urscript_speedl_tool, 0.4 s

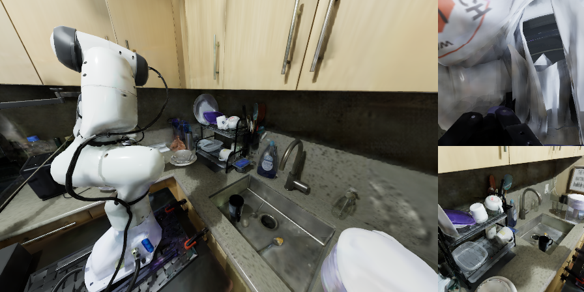R -648 466 677, 0 100 0, -85 0 -53, 43. Camera 579, 1 41 91, 100 -2 0

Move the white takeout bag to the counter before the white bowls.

speedl(in_tool([0.009, -0.005, -0.065, 0.00, 0.00, -0.03]), a=5)
rq_move(244)
